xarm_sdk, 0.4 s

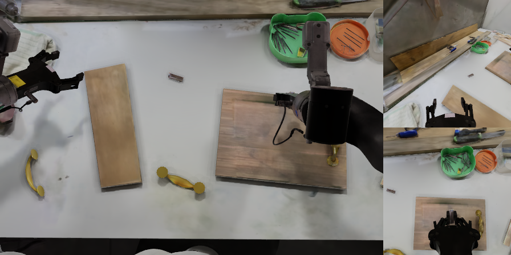R 452 -59 124, 42 10 -90, 24 -97 1, 11. L 360 427 147, 74 -31 -59, -40 -92 -2, 71. Camera 141 43 866, 24 11 -97, 32 -95 -3
right.set_servo_cartesian([452.3, -58.6, 123.6, 179.5, -25.7, 14.2])
right.set_gripper_position(136)
left.set_servo_cartesian([360.4, 427.0, 147.1, -178.2, -53.5, -25.1])
left.set_gripper_position(850)

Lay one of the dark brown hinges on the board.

right.set_servo_cartesian([443.5, 5.2, 111.2, 180.1, -25.8, 13.5])
right.set_gripper_position(0)
